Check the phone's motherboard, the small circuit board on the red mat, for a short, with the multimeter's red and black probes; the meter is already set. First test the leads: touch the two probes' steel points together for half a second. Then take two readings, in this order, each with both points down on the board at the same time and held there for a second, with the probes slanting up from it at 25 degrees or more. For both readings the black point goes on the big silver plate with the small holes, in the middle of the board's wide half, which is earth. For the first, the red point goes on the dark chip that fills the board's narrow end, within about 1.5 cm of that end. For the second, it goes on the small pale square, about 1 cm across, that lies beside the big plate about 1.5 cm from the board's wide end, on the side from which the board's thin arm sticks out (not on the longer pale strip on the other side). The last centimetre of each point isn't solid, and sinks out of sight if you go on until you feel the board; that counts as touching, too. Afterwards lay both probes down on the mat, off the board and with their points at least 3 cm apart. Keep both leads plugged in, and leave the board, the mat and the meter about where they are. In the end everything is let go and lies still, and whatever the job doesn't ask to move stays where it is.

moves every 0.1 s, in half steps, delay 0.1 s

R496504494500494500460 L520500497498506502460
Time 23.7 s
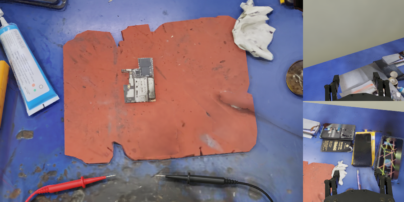C571 R535636327482560578597499523072e529625203 L372605333530529591595500469073e356621201

R491508491500488500460 L539502491496510502460
R486516479500480500471 L575502482494518504470
R480522471500472500490 L601506477494526506488
R477530464498468500500 L620514467493532511500
R473532460498464500500 L627524459491534511500
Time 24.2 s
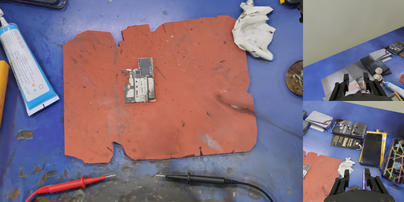C571 R530639322467559574591499541032e533623200 L388607329542534584589502455032e353620202

R473534456498462500500 L629532450491536511500
R473536454498462498500 L622542447489536511500e469480518
R470536452498464498500 L616554443489536509500e469480516
R466536450498464500500e555460484 L608562440491534511500
R466538448496462500500e561454487 L599572435491532511500
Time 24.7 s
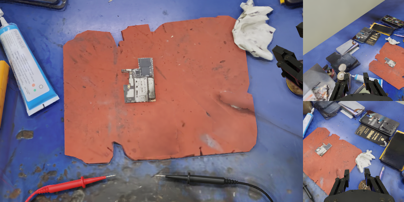C571 R521646311444558559572499570032e542618196 L420618316561546564571504429032e347616206

R472546442496460498500 L595578429491532509500
R466542442498462500500 L585588428490530507500
R464540442498464500500e540466503 L577592426490528507500
R461540439498462500500e547460507 L567598423491526509500
R465548432496460498500 L561600423490526507500
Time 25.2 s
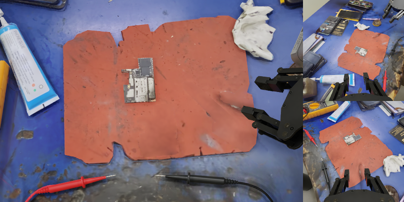C571 R512655297427558535543499591032e553609195 L442639298571555543549504413032e345614208

R465542436498464500500 L549594430490522505500
R470534448500470500500e527476512 L540586439492518507500
R475526458500478500500e533468514 L531568452496514504500
R483524461498480498500 L523554460496510502500
R486516473498486498500 L514538473496506502500
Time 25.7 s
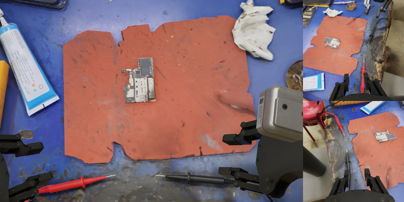C571 R504664282420558513516499599032e559603198 L452660283574561528534501406032e346615208

R491510485500492498500e521476513 L511526481
R495504492e521476511 L505512492
R502504496 L502504496
hold
hold
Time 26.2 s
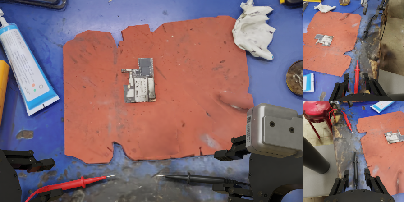C571 R502666279419559509510500599032e562600199 L454665280574562525532500405032e347616208

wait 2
R496510500 L500512498
R490520499502500502500 L500524496
R486532497504502502500e503498508 L500538494496498500500
R488538499e505496512 L500544494
R496534494 L500538496
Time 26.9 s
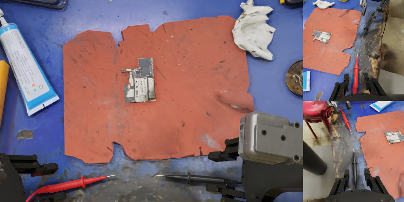C571 R500671279419558511511498599032e562601200 L454670279574562525533499406032e348616207

R496524500 L500528498
R496516500 L500518500
R498510502e507492510 L500510500
R498504502500500502469e511488511 L500504500500498502469
R502502500500500500469 L500502500500498500469
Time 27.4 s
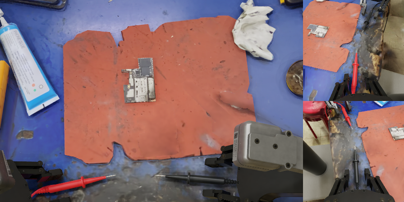C571 R499675279419558511511498599025e562601202 L454675279574562525533499406025e349617207

R502502500500500500482 L502500498500500500482
R500500500500500500487 L500500500500500500486
R500500498500500500487 L500500500500500500486
R500500498500500500487 L500500500500500500486
R500498498494500500490 L500490504498500500490
R500494500488500501490 L500480506494500502490
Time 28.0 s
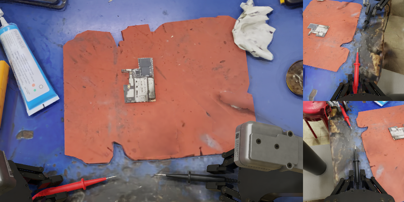C571 R499676279419558510511499599014e562600203 L454675279574563525534498406015e349618207

R500486506480502499490 L503472514486500507490
R501480510472504500490 L503466520480500507490
R499476516470506500490e513482539 L506464528482498507490
R499478520472510498490e517478541 L504470528483496509490
R503480518473512492490 L508472523480496507490
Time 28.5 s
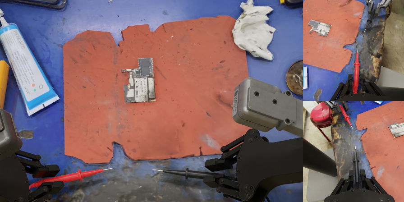C571 R499671280419558500516522596014e563599209 L454670281568571515535486408015e352620215

R499478518473514492490 L508474525480496507490
R493476521475514494490 L506478526481496509490
R493476521477516494490 L508478525481496509490
R491476521477520492490e514476521 L508480523480496507490
R492478523479520489490e514474521 L508480525480494507490
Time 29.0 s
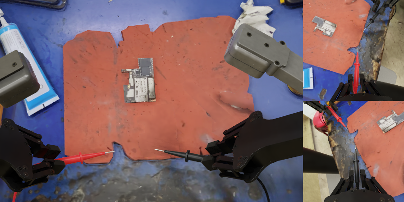C571 R498667285423563497532544584014e565597214 L456665286563578502540470414015e359621230

R493482519481518485490 L494488532483494515490e461414627
R487480519481520487490 L494488532479494518490e479416620
R487478519481520487490 L495488536479492518490e496422609
R484478521483522487490 L495488540481490517490e509430592
R480478522485522487490 L499488538483492515490
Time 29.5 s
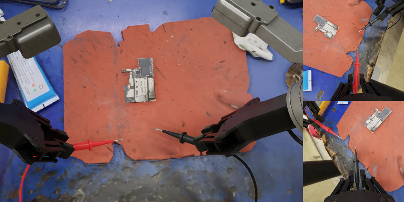C571 R497663289431573497554553565014e566594218 L458661290556582489548457424015e356606254

R477478520485520487490 L506488532483492511490
R475478520485518485490e505480538 L510490529483490511490
R473480518485518483490e526432560 L510492529485490511490
R491488513484516479490e529418564 L510492527487492509490e529454546
R493490509484514479490e518432559 L510494525489494509490e527452542
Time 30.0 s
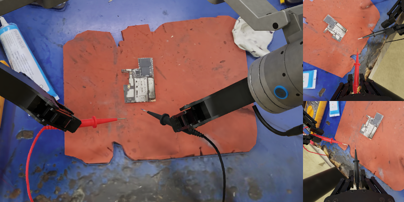C571 R491658294439579498570555546014e566592225 L461658296550584479558450436015e362596268

R499492508491510483490e507454544 L508498522494496506490
R499494508495504488490 L509500515
R498496506 L507500508e509480513
R496498504 L502500504e503480512
L496500504
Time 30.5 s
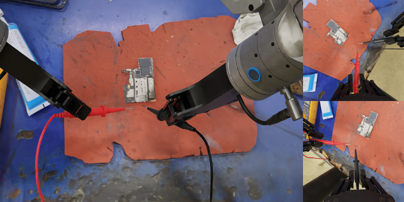C571 R490657295447585496578550538014e568584233 L463658299548585476561449440015e366589274

L496500502
L498498504
L498498504
hold
hold
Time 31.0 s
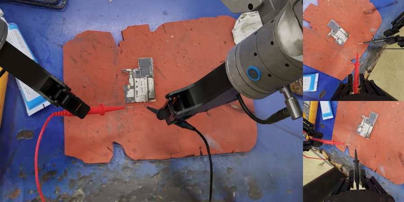C571 R490657295447585496578550538014e567584233 L463658300547585477561449440015e366588275

hold
L504504502
L510506503
L514506501e513476515
R498500500e507476510 L514508499e513468519
R498500502e507470512 L504506504
R506500504 L504504500
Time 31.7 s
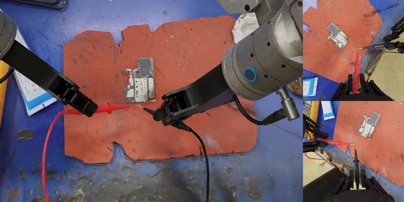C571 R489657295447585495577551538014e568583234 L465659301548585477562449440015e368584277

L504500500
Le505484508
Le505484508
hold
hold
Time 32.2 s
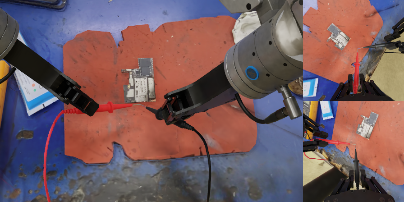C571 R489657295447585495578550538014e568581235 L465659301547585477562449440015e369582278

hold
hold
hold
hold
hold
